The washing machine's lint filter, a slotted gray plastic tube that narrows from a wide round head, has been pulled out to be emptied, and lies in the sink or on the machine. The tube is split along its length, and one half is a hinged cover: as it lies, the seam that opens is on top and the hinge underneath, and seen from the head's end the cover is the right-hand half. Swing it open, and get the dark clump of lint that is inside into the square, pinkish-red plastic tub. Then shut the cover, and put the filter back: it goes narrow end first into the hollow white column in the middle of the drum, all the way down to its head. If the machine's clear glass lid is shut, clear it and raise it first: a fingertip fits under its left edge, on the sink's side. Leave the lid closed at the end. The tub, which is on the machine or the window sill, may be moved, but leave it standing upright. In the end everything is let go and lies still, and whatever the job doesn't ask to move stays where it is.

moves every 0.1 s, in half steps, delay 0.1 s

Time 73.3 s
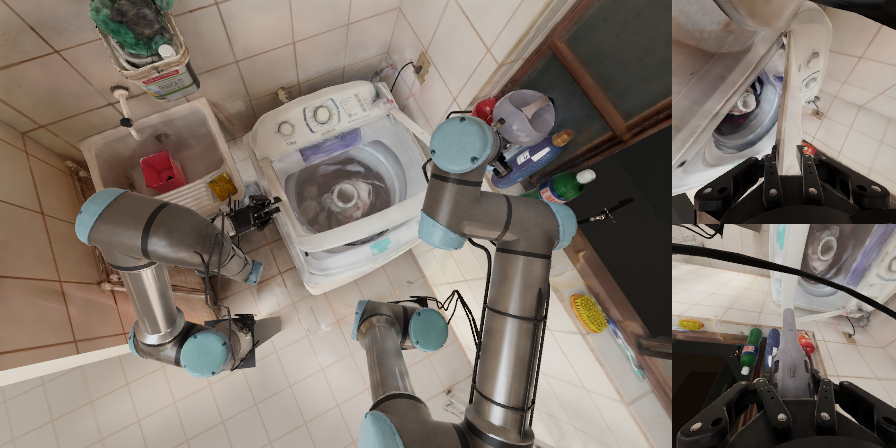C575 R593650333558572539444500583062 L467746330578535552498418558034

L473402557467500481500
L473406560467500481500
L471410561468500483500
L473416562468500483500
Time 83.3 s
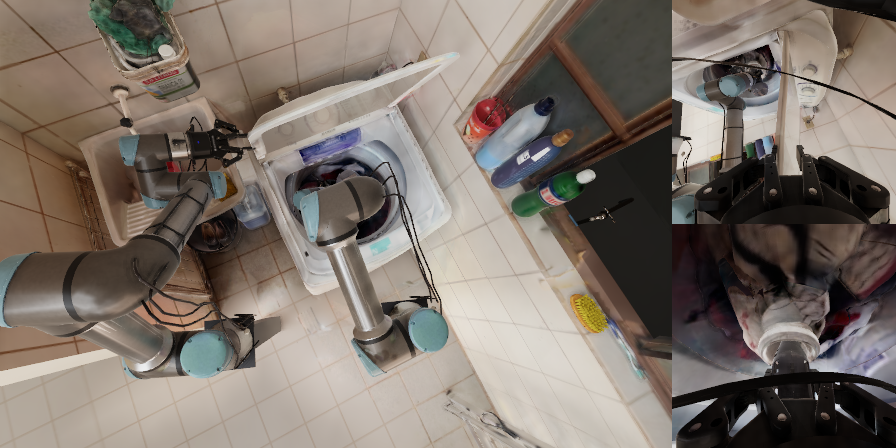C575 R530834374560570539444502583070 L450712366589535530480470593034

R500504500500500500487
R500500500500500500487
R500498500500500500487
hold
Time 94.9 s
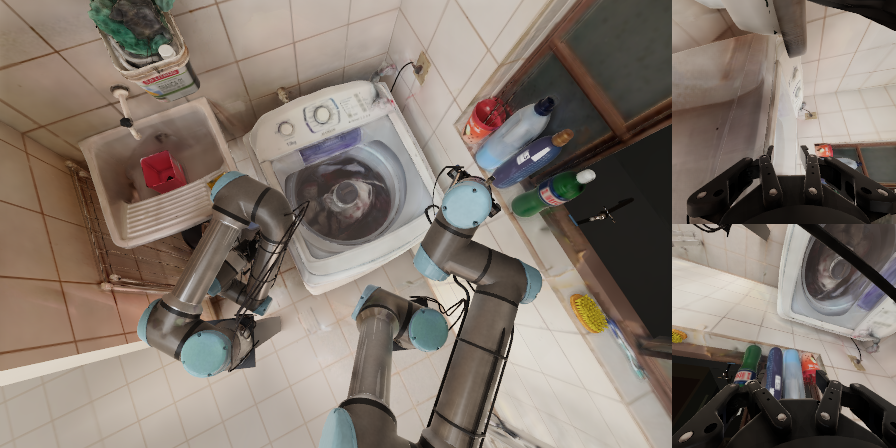C575 R601683323549576542434500575079 L462777321564519574522403507050

L497490503
L499494501
hold
hold
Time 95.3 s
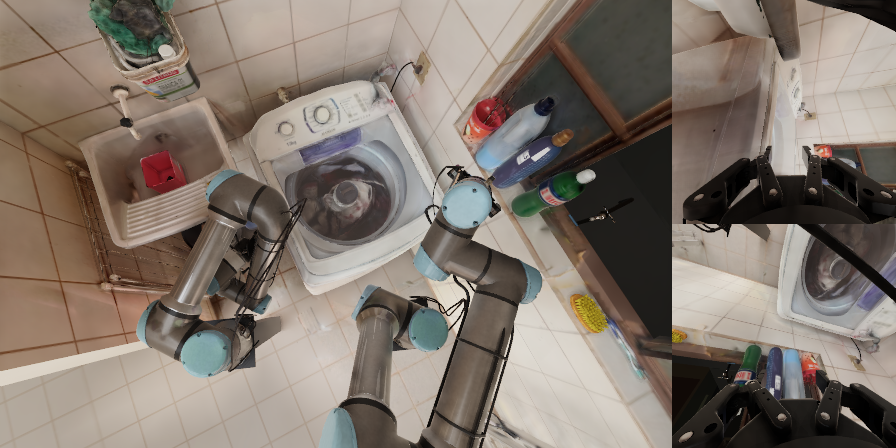C575 R601683323549576542434500575079 L461776322564519574522403507053

hold
hold
hold
hold
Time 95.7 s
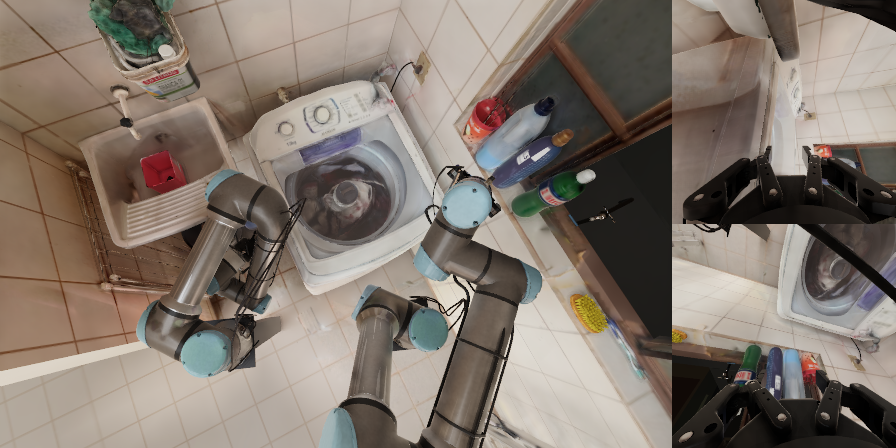C575 R601683323549576542434500575079 L461775322564519574522403507053

hold
hold
hold
hold
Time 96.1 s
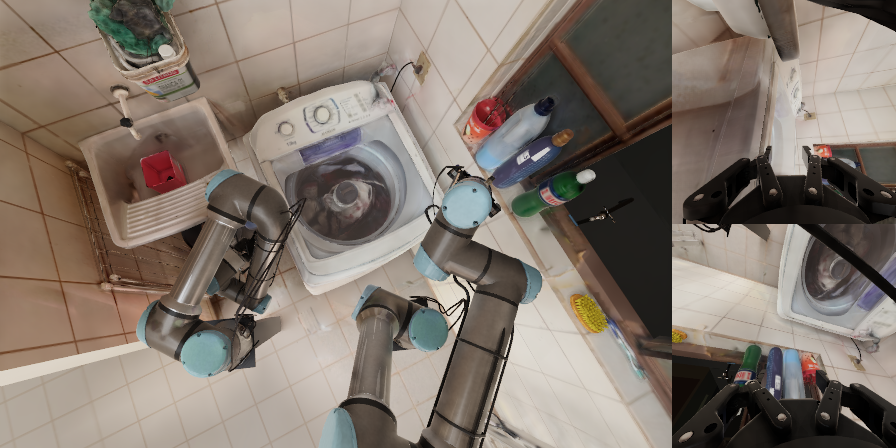C575 R601683323549576542434500575079 L461775322564519574522403507053

hold
hold
hold
hold
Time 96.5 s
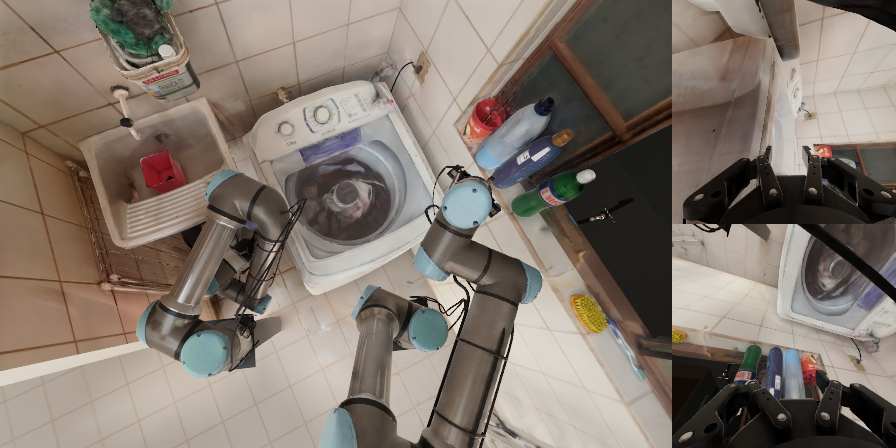C575 R601683323549576542434500575079 L461775322564519574522403507053

done
